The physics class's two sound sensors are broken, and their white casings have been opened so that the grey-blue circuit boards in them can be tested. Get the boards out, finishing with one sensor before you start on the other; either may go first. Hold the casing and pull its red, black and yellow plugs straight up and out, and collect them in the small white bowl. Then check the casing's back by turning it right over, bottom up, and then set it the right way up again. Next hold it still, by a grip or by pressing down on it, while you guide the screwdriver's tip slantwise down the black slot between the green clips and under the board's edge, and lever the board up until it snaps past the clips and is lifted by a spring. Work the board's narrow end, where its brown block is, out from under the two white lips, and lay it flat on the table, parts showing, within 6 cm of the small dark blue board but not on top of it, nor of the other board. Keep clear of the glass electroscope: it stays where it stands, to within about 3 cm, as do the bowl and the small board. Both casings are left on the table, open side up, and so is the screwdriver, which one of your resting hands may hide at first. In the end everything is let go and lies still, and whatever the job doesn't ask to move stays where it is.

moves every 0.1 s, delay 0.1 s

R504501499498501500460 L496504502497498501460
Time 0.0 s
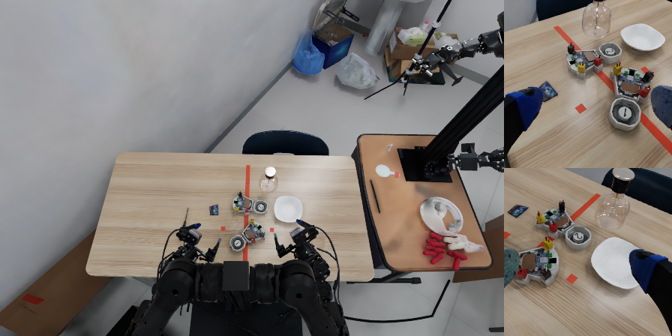C561 R533777337456535583584486552093e558742243 L466774335556534576580502440092e423740244

R508500500496503500460 L490508504494497503460
R518501499492506498460 L483513508489494505466
R525500499489508497472 L477517512485492506485
R529501498488508497484 L475517514485491507494
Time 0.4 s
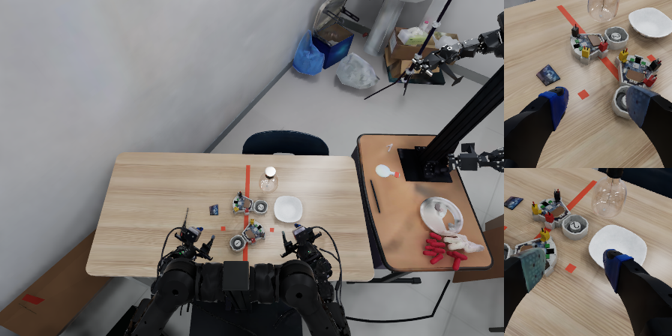C561 R537779336460543581587490548043e559740243 L462779337550546573583498444047e422741246

R529501498488508497495e514488502 L474517515485492508500
R529502498487509497500e514489503 L474518515484491507500
R528501498487508496500 L474518516485491507500
R521499499491506497500 L474517516485492507500
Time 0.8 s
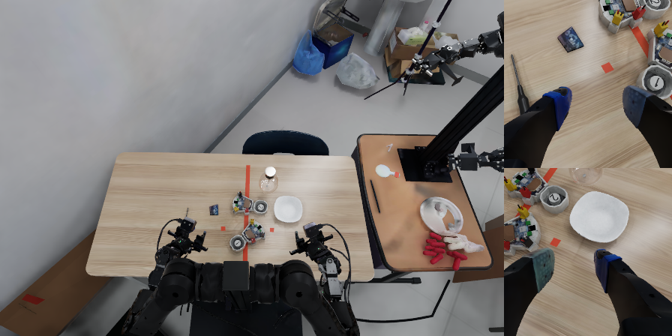C561 R548781333471560575592496539033e563737243 L452788342536567565590495456044e420745253

R515498501495504498500 L474517516484492507500
R506499501 L474516517485491507500
R503498502 L474516517485491507500
R501498501 L475516516485491507500
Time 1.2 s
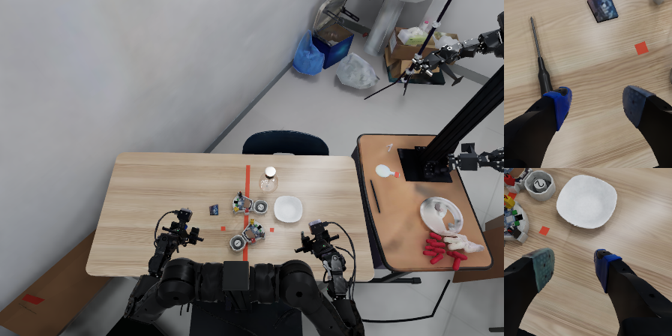C561 R553780333476566571594497535033e565735244 L442797346522584550594495468044e418749264

R501498501 L477514516487492506500
L484508514492494504500
R500498501 L486506511493495504500
L487507508492495503500
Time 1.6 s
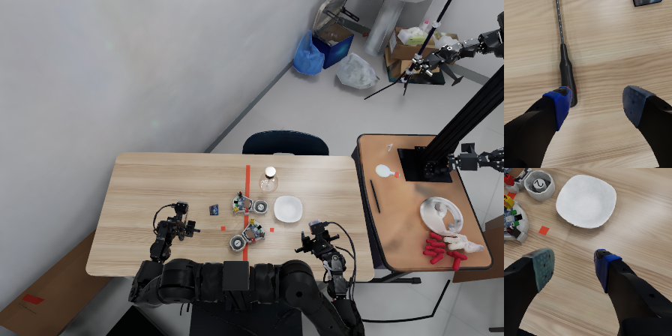C561 R553780333476566571594497535033e565735244 L435803350512592537597497477044e418751275

L488508508493495503500
L490506507495496502500
L493505505495496502500
L495503503497497501500
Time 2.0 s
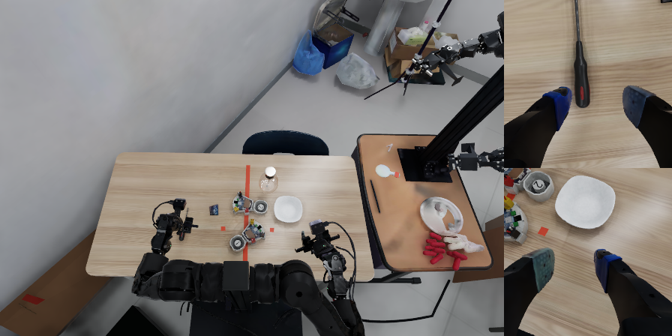C561 R553780333476566572594497534033e565735244 L431806352506596528598499482044e419752281

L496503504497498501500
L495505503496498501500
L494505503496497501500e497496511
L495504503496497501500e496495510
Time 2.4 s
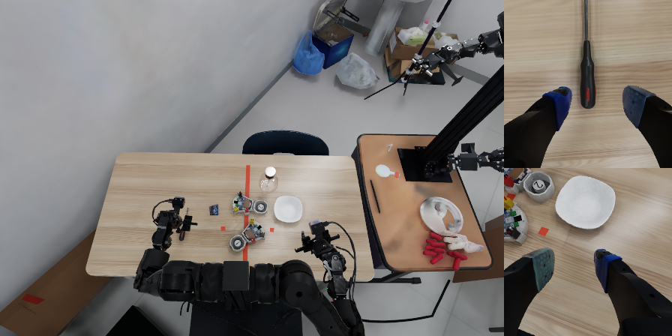C561 R553780333476566572594497534033e565735244 L429808353504597524599499485044e419752284

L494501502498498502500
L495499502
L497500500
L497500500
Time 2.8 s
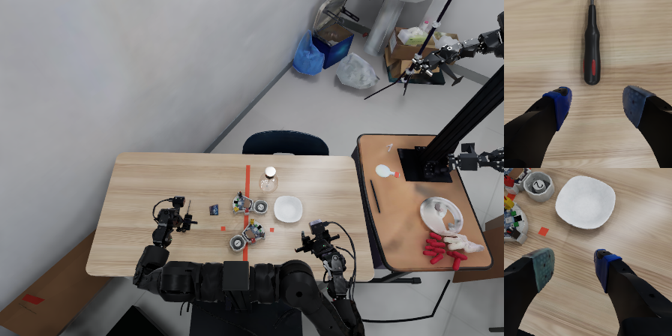C561 R553780333476566572594497534033e565735244 L429809354503598522599500486044e419751286

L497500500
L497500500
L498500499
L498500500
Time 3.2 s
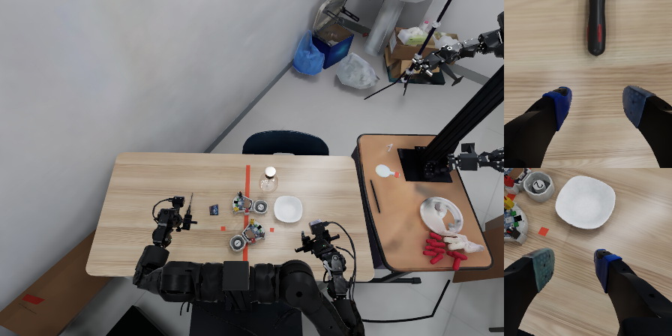C561 R553780333476566572594497534033e565735244 L428809354502598522599501486044e419751287

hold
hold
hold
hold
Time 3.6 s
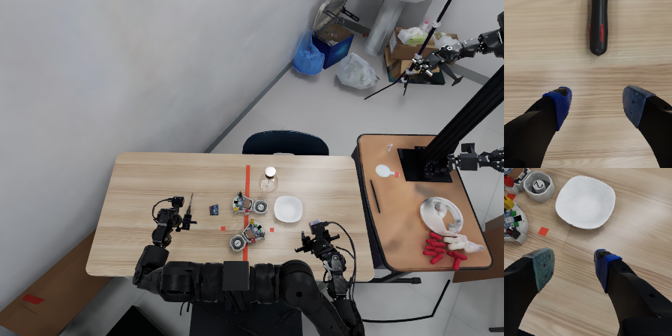C561 R553780333476566572594497534033e565735244 L428809354502598522599501487044e419751287

L501503508
L503506516
L507511527
L510513535
L510512535
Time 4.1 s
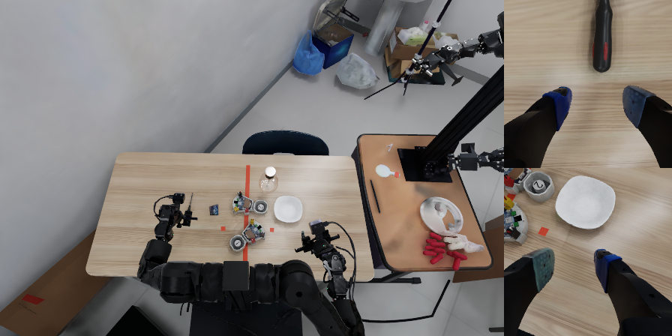C561 R553780333476566572594497534033e565735244 L427812360501598521599501487044e422752293

L510517529
L508524523
L508525512
L507520505
